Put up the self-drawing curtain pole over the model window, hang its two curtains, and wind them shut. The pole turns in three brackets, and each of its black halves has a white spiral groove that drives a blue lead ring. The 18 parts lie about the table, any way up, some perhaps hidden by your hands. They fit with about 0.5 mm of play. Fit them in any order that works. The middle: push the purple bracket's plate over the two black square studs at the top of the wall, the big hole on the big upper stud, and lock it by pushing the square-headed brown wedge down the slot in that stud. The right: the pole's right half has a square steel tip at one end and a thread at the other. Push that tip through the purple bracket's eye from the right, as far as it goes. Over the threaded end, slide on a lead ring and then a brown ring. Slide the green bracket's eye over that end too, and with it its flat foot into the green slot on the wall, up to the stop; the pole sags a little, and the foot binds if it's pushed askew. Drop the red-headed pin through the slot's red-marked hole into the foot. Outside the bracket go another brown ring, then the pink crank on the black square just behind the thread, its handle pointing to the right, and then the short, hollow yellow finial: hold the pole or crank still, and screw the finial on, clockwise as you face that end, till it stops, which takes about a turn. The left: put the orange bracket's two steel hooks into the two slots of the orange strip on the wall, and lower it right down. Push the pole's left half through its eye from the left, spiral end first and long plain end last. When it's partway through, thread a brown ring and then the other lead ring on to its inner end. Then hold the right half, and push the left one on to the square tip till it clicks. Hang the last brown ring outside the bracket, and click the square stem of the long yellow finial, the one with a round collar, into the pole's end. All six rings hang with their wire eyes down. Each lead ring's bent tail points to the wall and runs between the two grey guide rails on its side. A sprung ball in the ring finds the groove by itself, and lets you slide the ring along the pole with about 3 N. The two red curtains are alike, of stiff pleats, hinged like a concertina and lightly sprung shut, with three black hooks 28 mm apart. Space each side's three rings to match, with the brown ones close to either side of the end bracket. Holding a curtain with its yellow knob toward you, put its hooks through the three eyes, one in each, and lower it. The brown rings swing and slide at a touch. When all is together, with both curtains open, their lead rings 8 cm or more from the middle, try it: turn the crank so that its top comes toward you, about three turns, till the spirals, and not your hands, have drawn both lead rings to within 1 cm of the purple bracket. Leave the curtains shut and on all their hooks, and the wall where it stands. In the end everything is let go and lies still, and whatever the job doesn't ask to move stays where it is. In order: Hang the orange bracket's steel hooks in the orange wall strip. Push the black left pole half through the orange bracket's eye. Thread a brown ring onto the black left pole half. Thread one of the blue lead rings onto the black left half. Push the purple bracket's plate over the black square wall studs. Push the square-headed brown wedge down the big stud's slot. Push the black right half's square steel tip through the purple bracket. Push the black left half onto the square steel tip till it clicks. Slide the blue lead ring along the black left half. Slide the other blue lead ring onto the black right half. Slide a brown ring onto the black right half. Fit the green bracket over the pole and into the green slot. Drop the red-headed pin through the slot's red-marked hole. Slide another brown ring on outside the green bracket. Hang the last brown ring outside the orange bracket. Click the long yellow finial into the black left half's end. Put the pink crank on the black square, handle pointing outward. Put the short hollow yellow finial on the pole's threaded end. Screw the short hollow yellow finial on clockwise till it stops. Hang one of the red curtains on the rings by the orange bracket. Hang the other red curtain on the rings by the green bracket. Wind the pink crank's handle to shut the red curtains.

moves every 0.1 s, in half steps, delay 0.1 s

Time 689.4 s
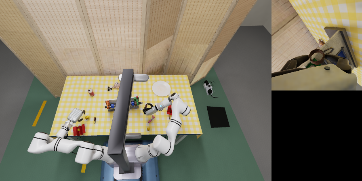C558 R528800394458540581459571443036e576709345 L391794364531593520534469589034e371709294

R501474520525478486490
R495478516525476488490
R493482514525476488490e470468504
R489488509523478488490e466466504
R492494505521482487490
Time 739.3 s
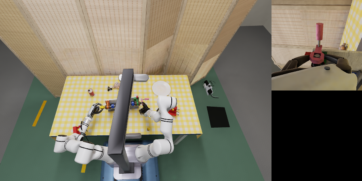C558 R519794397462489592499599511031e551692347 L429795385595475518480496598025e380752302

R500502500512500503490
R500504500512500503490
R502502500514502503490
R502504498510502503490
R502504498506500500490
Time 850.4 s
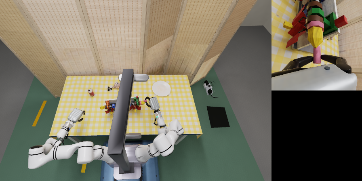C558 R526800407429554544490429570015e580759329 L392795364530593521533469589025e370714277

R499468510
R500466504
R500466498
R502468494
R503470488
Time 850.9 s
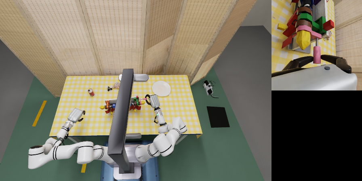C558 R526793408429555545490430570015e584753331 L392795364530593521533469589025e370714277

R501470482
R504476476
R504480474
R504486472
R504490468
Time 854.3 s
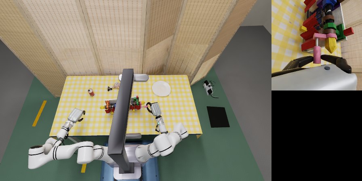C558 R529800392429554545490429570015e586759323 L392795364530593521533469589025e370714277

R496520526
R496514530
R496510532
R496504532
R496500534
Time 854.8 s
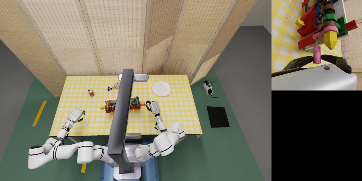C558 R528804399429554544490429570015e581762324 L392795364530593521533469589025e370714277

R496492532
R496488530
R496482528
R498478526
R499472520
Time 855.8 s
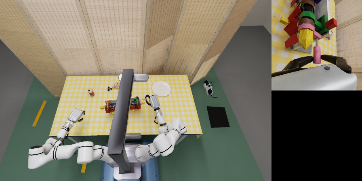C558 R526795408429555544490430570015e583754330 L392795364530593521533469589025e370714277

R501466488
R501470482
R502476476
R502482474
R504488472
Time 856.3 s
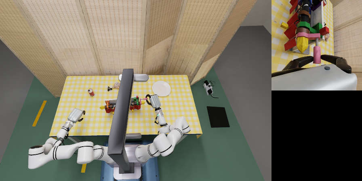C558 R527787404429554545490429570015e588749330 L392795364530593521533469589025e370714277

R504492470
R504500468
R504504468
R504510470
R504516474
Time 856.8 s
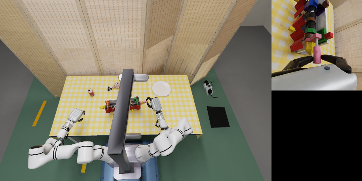C558 R528786397429554545490429570015e591749326 L392795364530593521533469589025e370714277

R504520476
R503524478
R503528484
R503530488
R500530494
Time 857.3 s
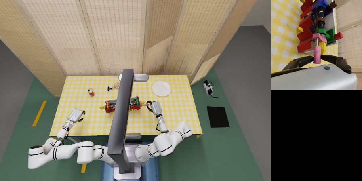C558 R529792391429554544490429570015e590753323 L392795364530593521533469589025e370714277

R500532500
R500530506
R499528510
R499526514
R497526520
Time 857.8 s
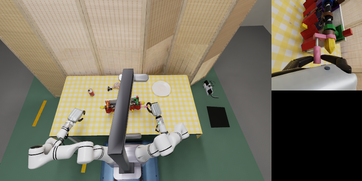C558 R529799392429554545490429570015e587759322 L392795364530593521533469589025e370714277

R497522522
R497516522
R497512518
R499506512
R499504512
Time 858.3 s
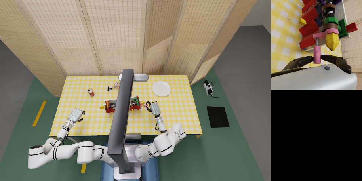C558 R528803396429554545490429570015e583762323 L392795364530593521533469589025e370714277

R499504514
R497504516
R497504518
R499504514
R500502506
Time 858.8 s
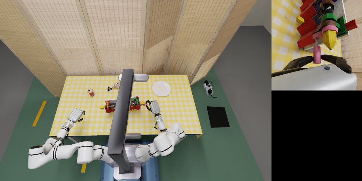C558 R528804399429554545490429570015e582762324 L392795364530593521533469589025e370714277

hold
hold
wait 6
R500502502500500500521
R500502500500500500521
R500502500500500500512
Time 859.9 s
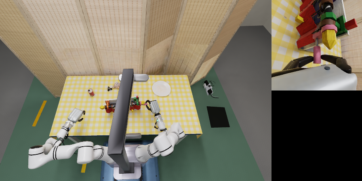C558 R527804400429554544490429570020e581763324 L392795364530593521533469589026e370714277

R500496500
R500496500
R500496498
hold
hold
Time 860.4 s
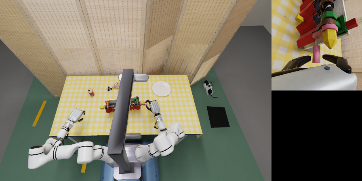C558 R528804400429554545490429570025e582762324 L392795364530593521533469589026e370714277

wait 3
R529476482
R561452464
R585440466495500488500
R582442469488496477500
R576452475486496475500
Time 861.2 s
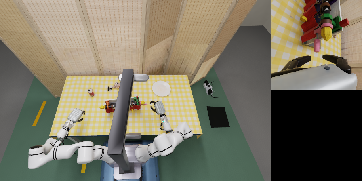C558 R539795393431559542486432572026e593750322 L392795364530593521533469589026e370714277

R569468481488496477500
R561478482487496479500
R563488480488496477500
R566496476488496475500
R564500478490498477500
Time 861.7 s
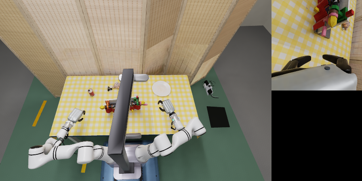C558 R556788388443576532471445578026e602725320 L392795364530593521533469589026e370714277

R558510474487498479500
R552518473487496479500
R548518477489496481500
R535512484493498485500
R527512486495500488500
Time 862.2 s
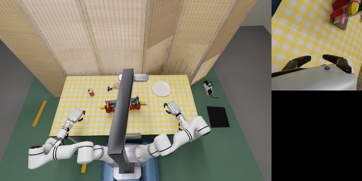C558 R569790382455587523460458582026e603714317 L392795364530593521533469589026e370714277

R523514488495500488500
R519514487495498490500
R515510491497498492500
R515510493496500494500
R514508495496500494500
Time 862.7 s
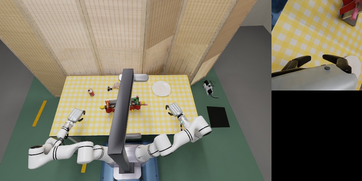C558 R573793379462591519456464583026e603712316 L392795364530593521533469589026e370714277

R515508493496498494500
R515508493496498494500
R510506497498500494500
R506502500
hold
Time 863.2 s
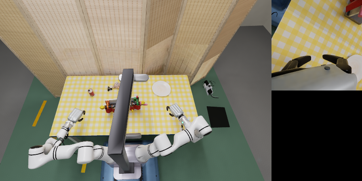C558 R575795377466592517454468583026e603711316 L392795364530593521533469589026e370714277

hold
hold
hold
hold
hold
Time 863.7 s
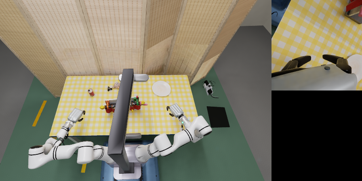C558 R576795377466593517455468583026e603711316 L392795364530593521533469589026e370714277

hold
hold
hold
hold
hold
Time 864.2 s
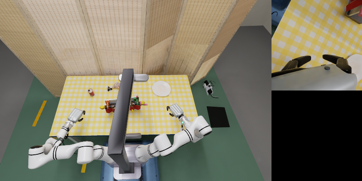C558 R576795377466593517454468583026e603711316 L392795364530593521533469589026e370714277

hold
hold
hold
hold
hold
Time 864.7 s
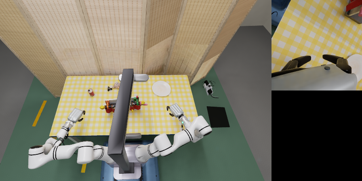C558 R576795377466593517454468583026e603711316 L392795364530593521533469589026e370714277

done
